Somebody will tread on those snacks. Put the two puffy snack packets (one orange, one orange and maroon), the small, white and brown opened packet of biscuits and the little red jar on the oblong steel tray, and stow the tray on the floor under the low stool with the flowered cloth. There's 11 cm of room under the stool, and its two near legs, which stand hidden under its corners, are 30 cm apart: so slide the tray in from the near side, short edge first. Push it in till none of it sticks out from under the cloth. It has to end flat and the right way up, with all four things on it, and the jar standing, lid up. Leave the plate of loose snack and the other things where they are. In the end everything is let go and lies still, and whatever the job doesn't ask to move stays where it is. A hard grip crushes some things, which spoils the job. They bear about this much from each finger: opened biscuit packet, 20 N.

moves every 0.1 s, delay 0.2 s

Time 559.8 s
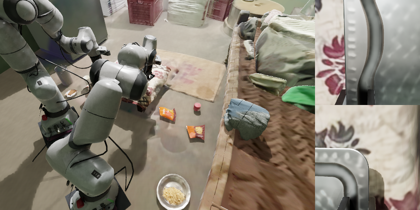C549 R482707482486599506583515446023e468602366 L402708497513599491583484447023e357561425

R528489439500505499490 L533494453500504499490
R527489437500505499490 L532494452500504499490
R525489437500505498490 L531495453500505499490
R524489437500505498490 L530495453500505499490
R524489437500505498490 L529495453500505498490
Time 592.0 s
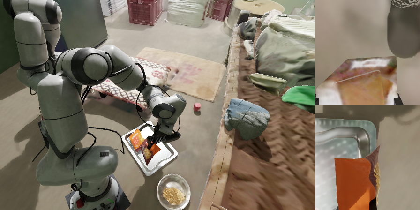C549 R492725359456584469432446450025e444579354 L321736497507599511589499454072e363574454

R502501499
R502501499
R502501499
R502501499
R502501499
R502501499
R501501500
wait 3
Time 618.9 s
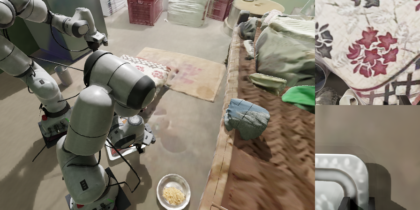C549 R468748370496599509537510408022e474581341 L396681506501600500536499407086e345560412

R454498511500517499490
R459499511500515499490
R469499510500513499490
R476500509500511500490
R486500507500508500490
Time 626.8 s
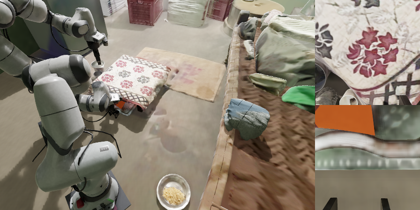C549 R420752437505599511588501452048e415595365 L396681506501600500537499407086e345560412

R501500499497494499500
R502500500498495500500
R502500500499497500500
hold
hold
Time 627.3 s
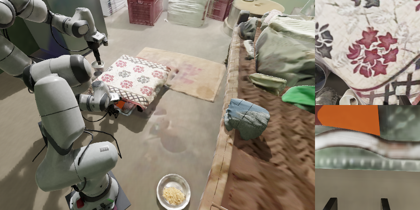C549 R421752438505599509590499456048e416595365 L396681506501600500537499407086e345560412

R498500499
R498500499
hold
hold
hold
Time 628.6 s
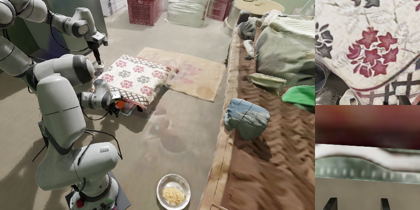C549 R422753441505600507591499459048e418597367 L396681506501600500537499407086e345560412

R510505520503499498500
R510505522505499497500
R510505524507499496500
R512505527509498495500
R500500500500500500500
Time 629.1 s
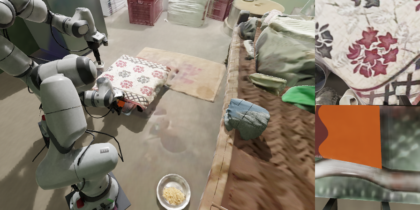C549 R424753445505600508591499460048e419599368 L396681506501600500537499407086e345560412

R500500500
R499500496
R499500496
R499500496
R499500496
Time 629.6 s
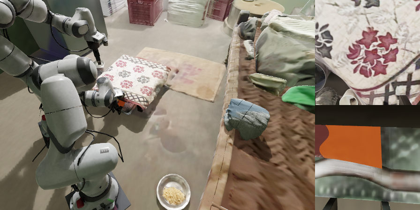C549 R424753446505599509592499460048e419599369 L396681506501600500537499407086e345560412

R499500496
R499500497
R499500497
R499500497
R499500498
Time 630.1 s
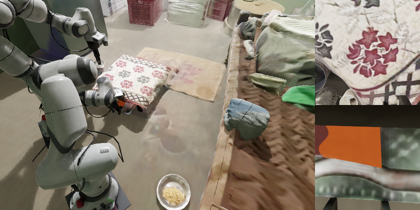C549 R424753446505600508592499460048e419599369 L396681506501600500537499407086e345560412

R499500498
R499500498
R501498498503503499500
R502495498506506498500
R503495500507506497500
R504495504508505497500
R507496509508503496500
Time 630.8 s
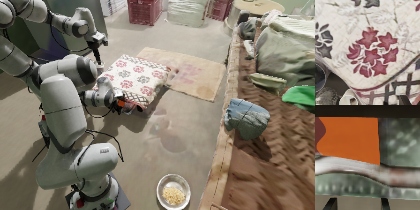C549 R424753445505599509590499457048e419599368 L396681506501600500537499407086e345560412

R509496515509501496500
R511497520509500496500
R513498523510500495500
R514499525510499495500
R515500528511499494500
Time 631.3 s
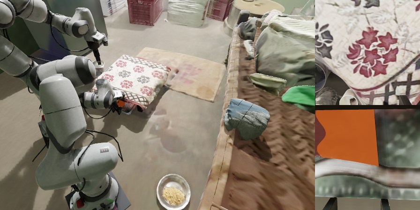C549 R425753447507599514590500456048e418599368 L396681506501600500537499407086e345560412

R515500530511498494500
R514500532512498493500
R514499533512498493500
R514499534512498493500
R514499535512499493500
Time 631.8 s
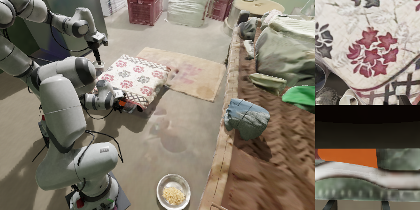C549 R428753451510597521590500457048e417601369 L396681506501600500537499407086e345560412

R514499535513499493500
R512499532511499494500
R510498528510500495500
R509497524508500496500
R508495523508500496500
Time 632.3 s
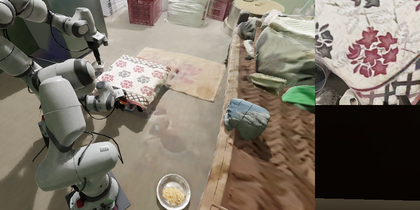C549 R431753456513595528591500458048e415604370 L396681506501600500537499407086e345560412

R502490509508501496500
R496485495508501496500
R491476478508501496514
R489468463508502496514
R491460456508502496528
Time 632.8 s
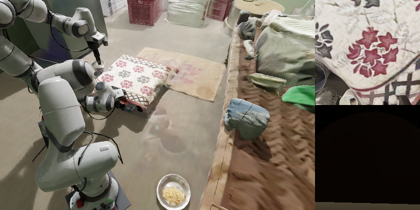C549 R430753455515594531591499458051e412603368 L396681506501600500537499407086e345560412

R495454454509502496520
R499457461508501497525
R502461469507501498518
R505470483506502499510
R507476495506502499500
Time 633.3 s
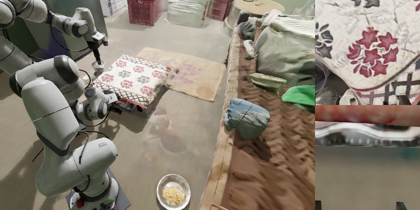C549 R425744439518592535591498458086e405595361 L396681506501600500537499407086e345560412

R507481503506502499500
R506484507506501499500
R504485508506501499500
R504486508506501499500
R503488506504501499500
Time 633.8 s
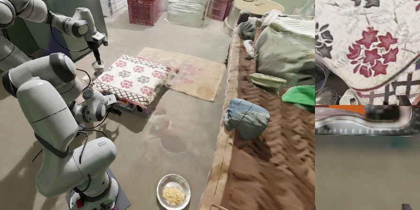C549 R426741436518592536591499458087e405591357 L396681506501600500537499407086e345560412

R501491504
R500495502
R499498501
hold
hold
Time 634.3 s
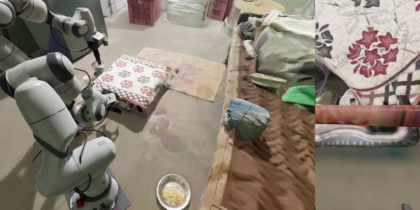C549 R427738438519590539590500457087e405590356 L396681506501600500537499407086e345560412

hold
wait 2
R501509508499500500485
R502516516498499501485
R503524525497499501470
R504532533495499502479
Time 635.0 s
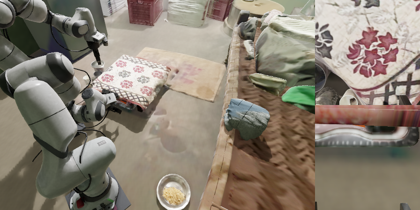C549 R427738439519590539590500456074e405592358 L396681506501600500537499407086e345560412

R505535534495498502476
R505535534495497501483
R505533530495497501492
R504530527495497501500
R503526524496497501500
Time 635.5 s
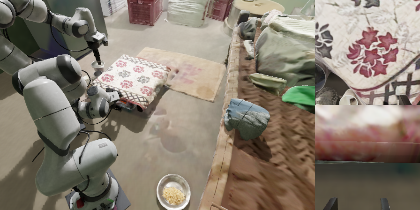C549 R430745448518591536590500456048e408597363 L396681506501600500537499407086e345560412

R503523522497497501500
R503520520497498501500
R503518518497498501500
R502516517497497501500
R502515516497497501500
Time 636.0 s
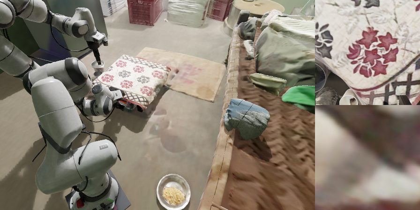C549 R432749454518592535590500455048e410602367 L396681506501600500537499407086e345560412

R502514515497497501500
R502513514497497501500
R502512512497497500500
R501512511497498500500
R500512509497498500500
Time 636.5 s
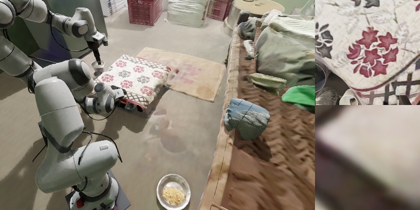C549 R434749458517592535590500456048e412604369 L396681506501600500537499407086e345560412

R500511507498498500500
R501511505498498500500
R502511504497498500500
R502511504497498500500
R502511504497498500500
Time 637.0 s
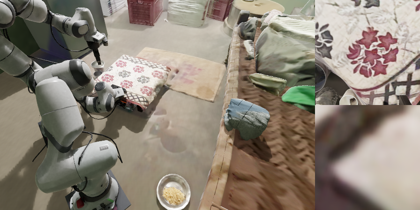C549 R433749460517592535590500456048e412604370 L396681506501600500537499407086e345560412

R502511503
R501511502
R500512500
R500512499
R499512498
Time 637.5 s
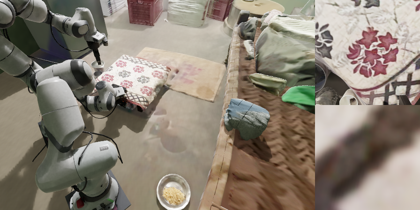C549 R434749461517592535590500457048e413604370 L396681506501600500537499407086e345560412

R499511497
R499511497
R499511497
R499511497
R499506497
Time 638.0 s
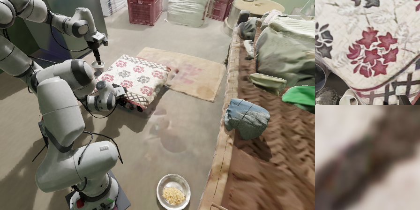C549 R434749462516592535590500457048e413604370 L396681506501600500537499407086e345560412

R499501497
R499498495
R498495494
R496495490
R494494486
R491495480
R488496473
R488498471
R488499472
R491498479
R494496487
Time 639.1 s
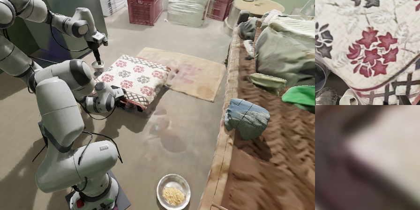C549 R432752456517593532591498459048e412604370 L396681506501600500537499407086e345560412

R496494494503502501500
R497496495503502501500
R497496495503502501500
R497496495503502501500
R497496495503502501500
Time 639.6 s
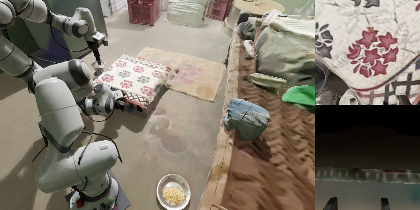C549 R431753455517593532591498459048e411604369 L396681506501600500537499407086e345560412

R497496495503502501500
R498496496502502501500
R498496497
R499496498
R499495498
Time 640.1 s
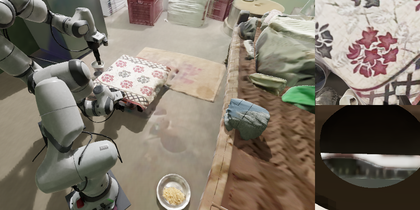C549 R431753454516593534591499458048e411604369 L396681506501600500537499407086e345560412

R499495499
R499495499
R499495500
R499496500
R500497500
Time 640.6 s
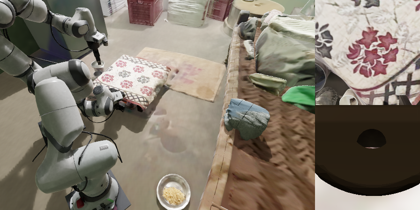C549 R430752453516593534590500457048e411604369 L396681506501600500537499407086e345560412

hold
hold
hold
hold
R502503502
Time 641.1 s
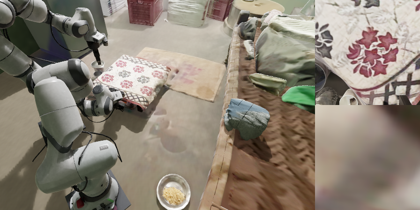C549 R430752453516593533590500457048e411603369 L396681506501600500537499407086e345560412

R502504503498499500500
R503505505497499501500
R504506507496499501500
R505505511497499501500
R505505514
R504505515
R504505515
R503506516
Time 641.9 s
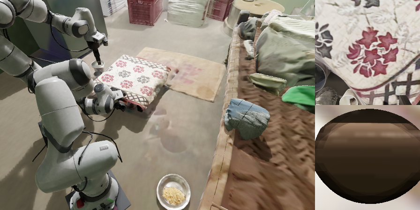C549 R432752454516594531590499457048e412603369 L396681506501600500537499407086e345560412

R504507516501499500500
R504507516
R504508515
R505508515501499499500
R505508514
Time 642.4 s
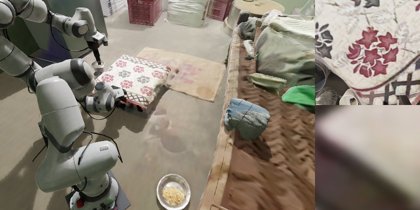C549 R433750457516594532590500457048e413603369 L396681506501600500537499407086e345560412

R505509512
R505509511
R505509509
R505509509
R505509509
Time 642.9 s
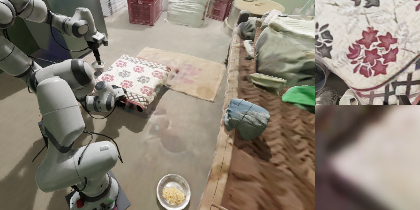C549 R433750459515593532590500457048e414604370 L396681506501600500537499407086e345560412

R505509509
R504509508
R504508505
R503507503
R502504502
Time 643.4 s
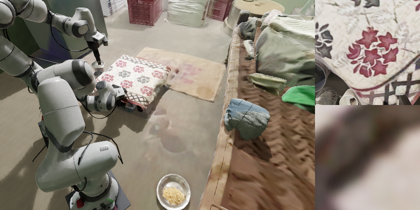C549 R433752460516593532590499457048e414605371 L396681506501600500537499407086e345560412

hold
hold
hold
hold
hold
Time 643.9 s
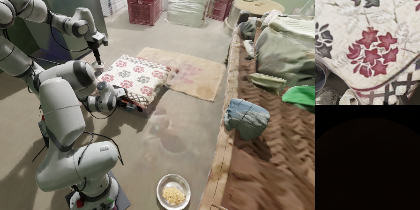C549 R434753461516593532591499458048e414607371 L396681506501600500537499407086e345560412

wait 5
R496496493501501500500
R493494487
R489490476502501500500
R485485465503501499500
R491477452503498499510
R499470443504496499510
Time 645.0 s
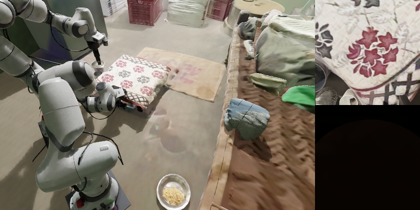C549 R432753459516593533591499458048e413605370 L396681506501600500537499407086e345560412

R514464437504493499522
R525460434503490499515
R526461438502489500524
R524463444502489501515
R516467456502491501512
